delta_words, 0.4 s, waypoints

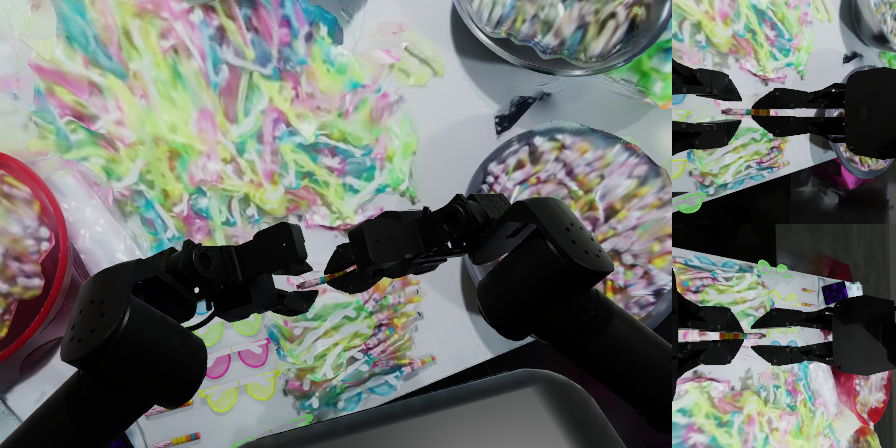R 3 815 122, -58 80 -16, -25 1 97, 9. L -46 820 111, 45 88 12, 26 0 -96, 28. Camera 959, 0 97 23, 100 0 0

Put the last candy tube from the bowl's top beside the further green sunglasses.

R left 4 away 2 tipaway 0 close 7 L right 5 down 1 away 1 tipaway 0 open 1
